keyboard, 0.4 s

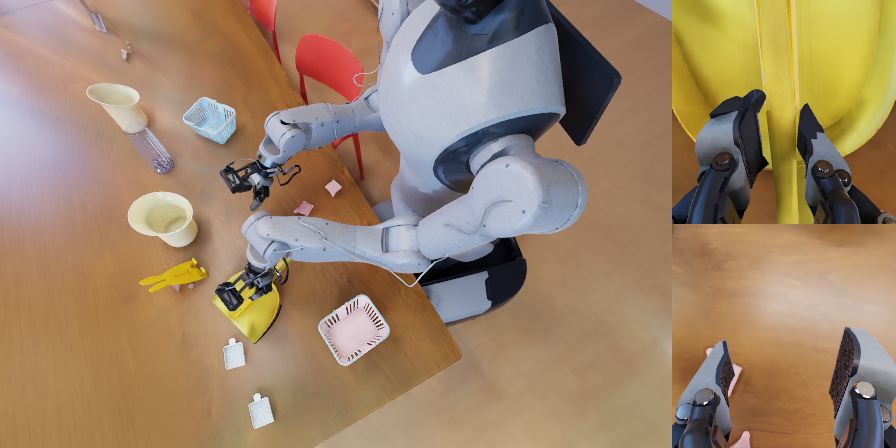R -264 841 482, -55 74 -40, -59 0 81, 70. L -226 906 229, -29 92 -27, -68 0 73, 20. Camera 969, 0 90 43, 100 0 0

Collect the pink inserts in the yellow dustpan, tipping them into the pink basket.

R> d38 f6 s68 i1 q5 L> a27 r38 s26 k2 e14 j5 x20
